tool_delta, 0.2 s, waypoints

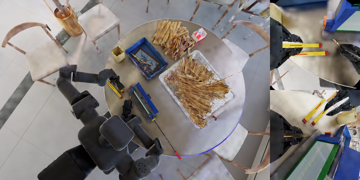R -52 1433 184, 10 76 64, 99 1 -17, 15. L -179 1391 360, 0 100 0, -79 0 -62, 24. Camera 1450, 0 98 20, 100 0 0

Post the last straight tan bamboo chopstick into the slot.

R499498500501500499485 L500500500500500500501
